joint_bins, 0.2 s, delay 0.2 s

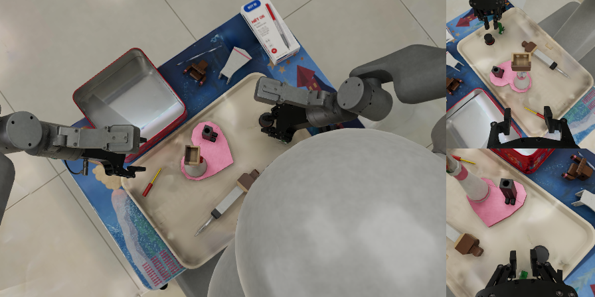R joints 17 62 -83 -105 50 10 -9, 241 -144 91, 35 48 -81, 72 -69 -10, 19. L joints -74 40 112 -75 -31 -20 -61, 326 114 212, -38 -52 -77, -81 59 0, 48. Camera 107 74 1241, 13 -9 -99, -59 -81 0

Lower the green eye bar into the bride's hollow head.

119 127 128 122 135 126 102 74 128 128 128 128 128 128 128 173
